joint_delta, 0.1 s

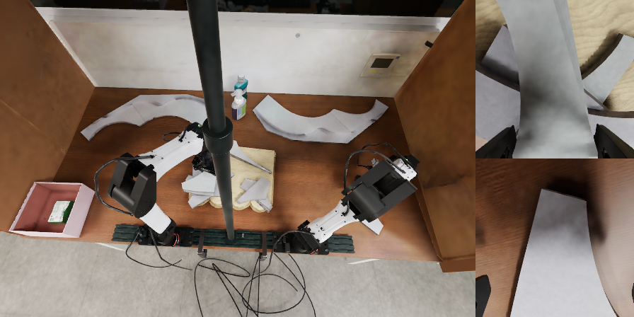R joints -54 105 68 -50 1 -37, 200 -520 42, 1 -2 -100, -27 -96 1, 94. L joints -32 92 68 -65 0 -13, 238 100 107, 0 -1 -100, -33 -94 0, 54. Camera -147 -30 916, 48 3 -87, 5 -100 -1

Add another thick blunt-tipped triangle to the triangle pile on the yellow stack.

R499523472539498500501 L499507473531497500459
